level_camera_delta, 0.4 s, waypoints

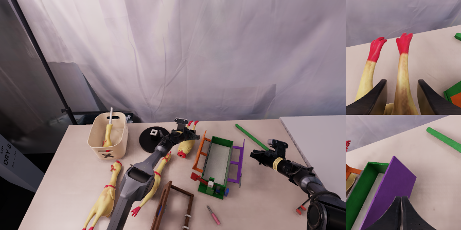R 372 728 463, -27 57 78, 92 40 3, 0. L 89 802 654, 52 52 67, 85 -25 -47, 35. Camera 894, -1 71 70, 100 2 0

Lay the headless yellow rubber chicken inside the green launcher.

R500500500500500500500 L509512506498501500501
